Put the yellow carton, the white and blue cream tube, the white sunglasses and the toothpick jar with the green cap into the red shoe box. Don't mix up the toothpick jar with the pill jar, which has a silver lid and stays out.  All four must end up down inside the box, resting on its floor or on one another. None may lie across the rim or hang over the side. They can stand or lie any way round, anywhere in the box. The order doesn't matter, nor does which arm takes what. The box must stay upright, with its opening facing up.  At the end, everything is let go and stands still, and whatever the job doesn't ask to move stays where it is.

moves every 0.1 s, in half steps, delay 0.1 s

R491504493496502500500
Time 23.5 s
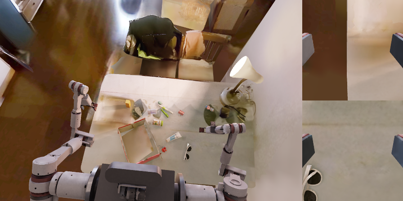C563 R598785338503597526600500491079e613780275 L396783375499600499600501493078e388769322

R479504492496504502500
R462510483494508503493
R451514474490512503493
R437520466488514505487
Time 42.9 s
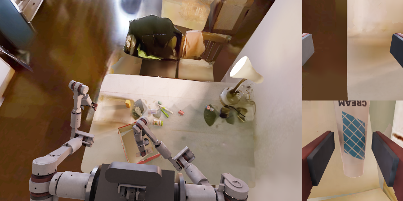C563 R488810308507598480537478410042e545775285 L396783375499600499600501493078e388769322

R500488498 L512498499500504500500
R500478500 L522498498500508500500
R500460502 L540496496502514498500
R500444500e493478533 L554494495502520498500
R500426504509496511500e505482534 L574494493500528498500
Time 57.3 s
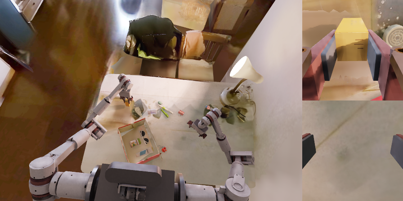C563 R578789339507599514570505429077e625767291 L458793398500600500598500478027e409751338

L508424477
L510444475e499482512
L510462477e493486511
L503480490
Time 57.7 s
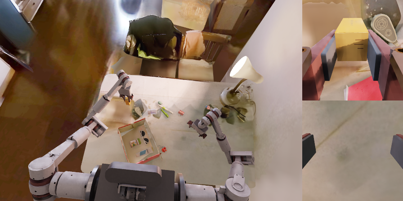C563 R578789339507599514570505429077e625767291 L460780393501600500598499479027e410747340

L502494498
hold
hold
L503488490500496500500
L506474479500494500500
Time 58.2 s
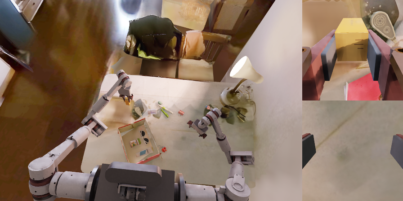C563 R578789339507599514570505429077e625767291 L460778392500600500598500480027e411747340

L511460465500492500500
L514452453500488500500
L522454434509484493500e513518485
L526456415517482488500e510536475
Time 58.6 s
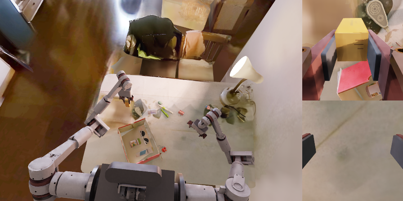C563 R578789339507599514570505429077e625767291 L463769383501600502599499488027e415748338

L529472399522484480500
L534484388529484471500
L531508383505482487500
L529526381480482504500
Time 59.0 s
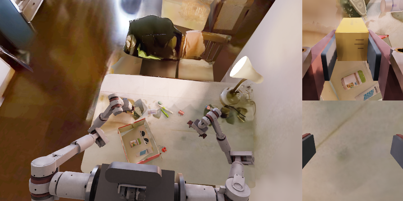C563 R578789339507599514570505429077e625767291 L469765357513598516599486505027e419761327

L528546409483488508500e529526463
L522568432487496507500e489532471
L504584461491500509500
L502592482492500505500
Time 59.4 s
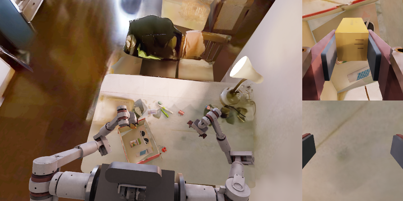C563 R578789339507599514570505429077e625767291 L474777343507599507599492512027e422767319

L497588492493498507500
L495580494493500509500
L496562496493500509500
L496548498495500507500
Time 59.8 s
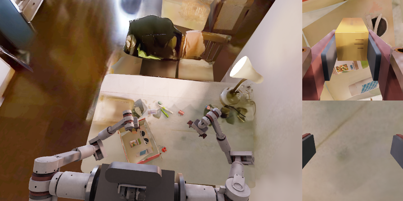C563 R578789339507599514570505429077e625767291 L474794341502600501599498513027e416773314

L498534500
L498528500
L500518500
L498512498
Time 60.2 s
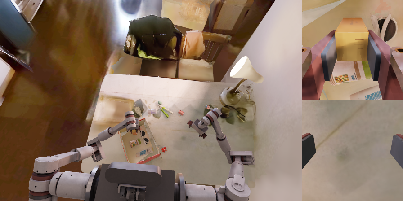C563 R578789339507599514570505429077e625767291 L474800341501600501599499512027e413775313

L498506500
hold
hold
hold
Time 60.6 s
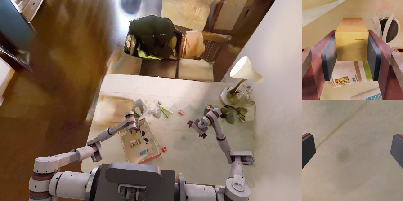C563 R578789339507599514570505429077e625767291 L473801341501600501599499512027e413775312

L500498500500500500514
L500498500500500500514
L500500500500500500510
L500500500
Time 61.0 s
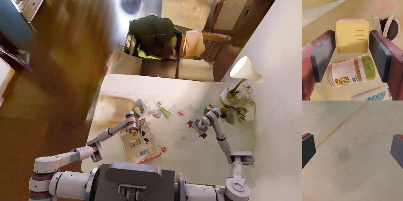C563 R578789339507599514570505429077e625767291 L473801341501600501599499512040e413775312

hold
hold
L500488500
L500478500
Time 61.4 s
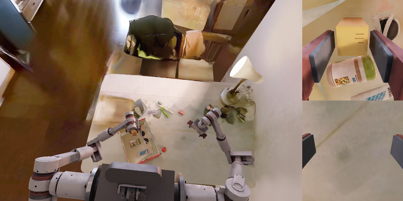C563 R578789339507599514570505429077e625767291 L473801341500600500599500512040e413775313

L502462500502500498500
L502448500504500496500
L501432506505500493500
L499418510509500491500
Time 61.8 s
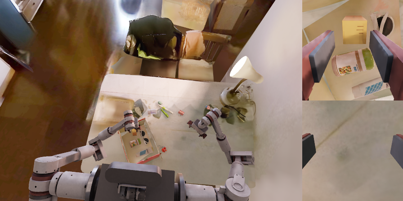C563 R578789339507599514570505429077e625767291 L472790341502600503599497512040e416772316

L487422535513500489513
L475432557513500489513
L470456561511498493524
L470478561510498495517e447478539
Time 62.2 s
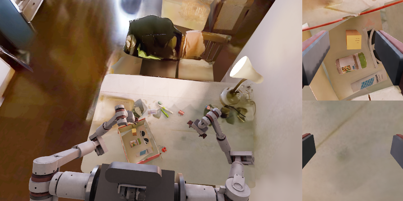C563 R578789339507599514570505429077e625767291 L469775351510599512599489512057e416767322

L474488549504500500519e455478534
L477494536498500504511
L488498521496500504508
L493498513
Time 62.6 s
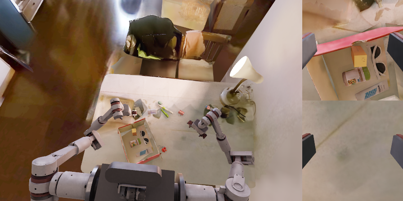C563 R578789339507599514570505429077e625767291 L464774359509599512599490512075e410763327

L498498504
hold
Le492496505
Le492496505
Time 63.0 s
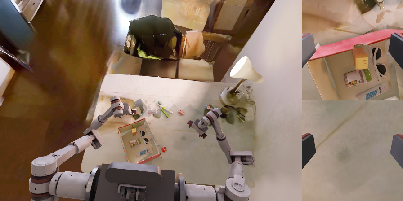C563 R578789339507599514570505429077e625767291 L464774360509599512599490512076e410763328

hold
hold
hold
hold
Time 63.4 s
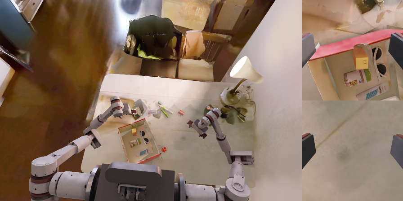C563 R578789339507599514570505429077e625767291 L464774360509599512599490512076e409762329

hold
hold
hold
hold
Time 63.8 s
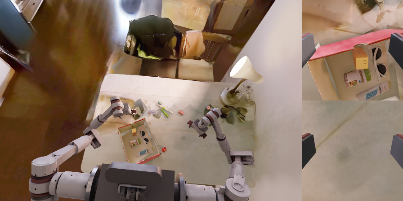C563 R578789339507599514570505429077e625767291 L464774360509599512599490512076e409762329

hold
hold
hold
hold
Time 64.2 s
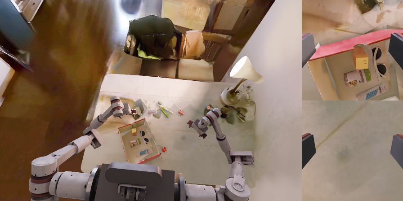C563 R578789339507599514570505429077e625767291 L464774360509599512599490512076e409762329

hold
hold
hold
hold
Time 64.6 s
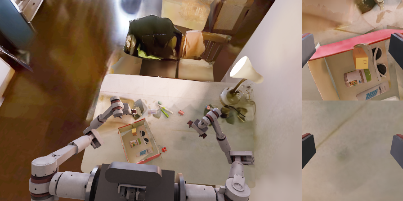C563 R578789339507599514570505429077e625767291 L464774360509599512599490512076e409762329

done
